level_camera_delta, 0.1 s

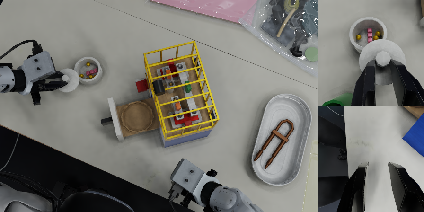R 43 878 65, -57 74 34, 52 0 86, 24. L -231 872 294, 68 69 25, 34 0 -94, 16. Camera 940, 0 97 26, 100 0 0

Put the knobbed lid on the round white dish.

R500500500500500500501 L507503507500498502484
